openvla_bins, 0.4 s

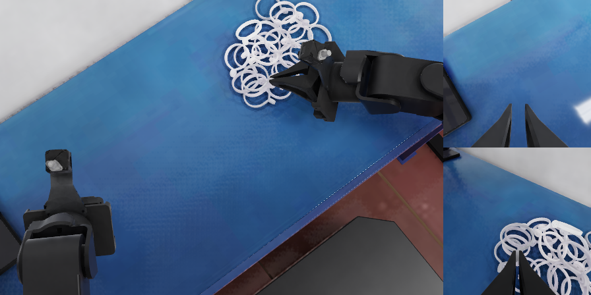R 86 -101 894, -85 -8 52, 24 -94 25, 3. L -189 81 791, -8 -26 96, 99 -9 6, 15. Base. Camera 885, 0 -26 -97

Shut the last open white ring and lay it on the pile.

130 125 130 128 129 130 0 123 133 128 129 130 116 37 128 128 128
